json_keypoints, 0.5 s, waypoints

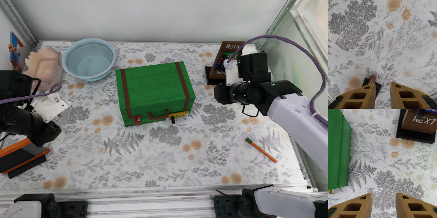R 353 -246 167, 57 9 -82, 17 -99 1, 24. L 224 299 159, 26 -2 -97, -61 -78 -14, 14. Camera -5 1 702, 48 -7 -88, -4 -100 6
{"right": {"points": [284.6, -257.2, 264.9, 349.1, -224.8, 166.6, 356.5, -267.7, 166.9]}, "left": {"points": [193.8, 301.5, 274.7, 214.0, 285.2, 156.3, 235.0, 312.0, 161.1]}}

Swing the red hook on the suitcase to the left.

{"right": {"points": [284.6, -257.3, 264.9, 349.0, -224.7, 166.6, 356.5, -267.9, 167.0]}, "left": {"points": [201.4, 242.1, 265.2, 255.1, 228.0, 158.1, 264.7, 250.3, 162.9]}}
